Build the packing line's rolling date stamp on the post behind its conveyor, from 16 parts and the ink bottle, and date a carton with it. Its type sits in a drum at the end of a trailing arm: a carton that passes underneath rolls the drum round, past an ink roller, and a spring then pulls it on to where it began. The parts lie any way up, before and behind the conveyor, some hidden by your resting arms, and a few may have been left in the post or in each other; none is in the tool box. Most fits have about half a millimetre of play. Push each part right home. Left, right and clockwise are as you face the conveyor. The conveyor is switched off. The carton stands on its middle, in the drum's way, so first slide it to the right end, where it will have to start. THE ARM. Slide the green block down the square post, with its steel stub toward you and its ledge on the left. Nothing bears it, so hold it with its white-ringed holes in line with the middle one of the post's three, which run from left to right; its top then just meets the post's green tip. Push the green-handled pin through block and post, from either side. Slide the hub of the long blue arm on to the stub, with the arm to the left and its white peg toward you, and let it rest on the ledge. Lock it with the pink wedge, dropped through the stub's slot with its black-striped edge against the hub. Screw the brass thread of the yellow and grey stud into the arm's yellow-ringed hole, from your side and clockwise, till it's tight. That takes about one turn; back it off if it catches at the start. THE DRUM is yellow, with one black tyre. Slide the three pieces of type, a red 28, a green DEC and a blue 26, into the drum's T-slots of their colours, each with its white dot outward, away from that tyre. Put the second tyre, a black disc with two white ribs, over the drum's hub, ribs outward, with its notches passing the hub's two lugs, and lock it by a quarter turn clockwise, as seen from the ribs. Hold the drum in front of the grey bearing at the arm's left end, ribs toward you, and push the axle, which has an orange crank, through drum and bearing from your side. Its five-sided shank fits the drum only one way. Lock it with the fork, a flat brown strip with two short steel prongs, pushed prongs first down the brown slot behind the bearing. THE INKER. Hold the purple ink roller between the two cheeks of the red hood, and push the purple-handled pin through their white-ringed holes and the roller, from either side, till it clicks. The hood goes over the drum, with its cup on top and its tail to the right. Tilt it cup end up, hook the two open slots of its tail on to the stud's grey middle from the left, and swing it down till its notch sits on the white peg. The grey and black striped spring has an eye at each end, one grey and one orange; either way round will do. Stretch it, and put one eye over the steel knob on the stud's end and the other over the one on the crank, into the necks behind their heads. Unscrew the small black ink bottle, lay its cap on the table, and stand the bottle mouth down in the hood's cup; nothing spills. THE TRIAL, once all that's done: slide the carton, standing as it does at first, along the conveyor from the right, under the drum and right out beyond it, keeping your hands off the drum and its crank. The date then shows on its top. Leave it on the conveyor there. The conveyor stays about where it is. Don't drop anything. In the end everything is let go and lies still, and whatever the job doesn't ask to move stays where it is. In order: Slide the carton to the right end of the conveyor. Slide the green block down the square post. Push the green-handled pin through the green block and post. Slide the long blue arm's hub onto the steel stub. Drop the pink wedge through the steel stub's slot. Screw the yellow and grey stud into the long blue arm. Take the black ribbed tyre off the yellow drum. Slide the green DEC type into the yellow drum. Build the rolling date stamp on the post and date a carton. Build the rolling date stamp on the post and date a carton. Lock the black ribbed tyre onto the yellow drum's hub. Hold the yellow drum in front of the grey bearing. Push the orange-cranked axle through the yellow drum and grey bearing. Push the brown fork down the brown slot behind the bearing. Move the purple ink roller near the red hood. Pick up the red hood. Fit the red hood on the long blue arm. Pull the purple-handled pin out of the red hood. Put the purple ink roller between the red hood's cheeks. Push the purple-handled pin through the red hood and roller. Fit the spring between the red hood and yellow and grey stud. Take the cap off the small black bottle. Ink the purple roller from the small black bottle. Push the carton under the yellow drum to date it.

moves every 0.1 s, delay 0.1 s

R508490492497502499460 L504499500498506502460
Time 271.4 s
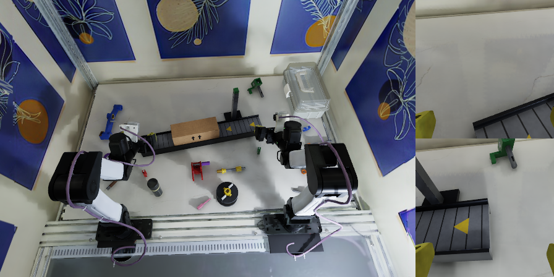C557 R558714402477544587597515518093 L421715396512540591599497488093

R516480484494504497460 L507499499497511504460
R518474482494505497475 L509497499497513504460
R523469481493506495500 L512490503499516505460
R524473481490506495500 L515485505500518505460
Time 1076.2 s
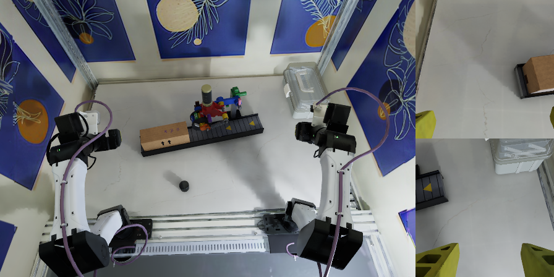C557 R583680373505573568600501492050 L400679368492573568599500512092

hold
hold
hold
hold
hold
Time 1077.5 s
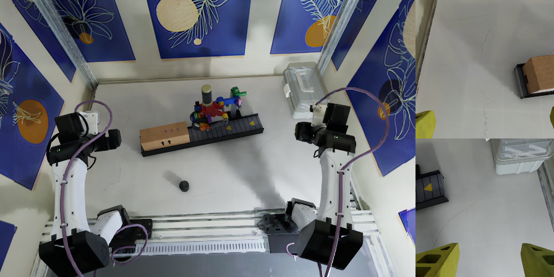C557 R583680373505573568600500493050 L400679368492573568599500512092

hold
hold
hold
hold
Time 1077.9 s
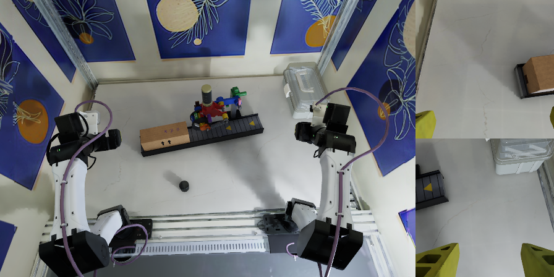C557 R583680373505573568600500493050 L400679368492573568599500512092

done
